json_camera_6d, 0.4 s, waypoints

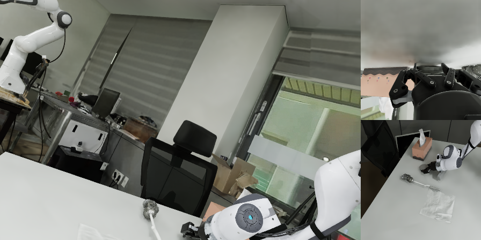R 51 432 830, -36 55 75, -89 -45 -9, 83. Camera 314, 44 -89 7
{"arm": {"position": [0.051, 0.432, 0.830], "rotation": [-0.287, 0.700, -0.654, -0.887, -0.452, -0.094], "gripper": 0.083}}

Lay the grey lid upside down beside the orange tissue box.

{"arm": {"position": [0.051, 0.434, 0.830], "rotation": [-0.270, 0.678, -0.684, -0.888, -0.450, -0.096], "gripper": 0.089}}
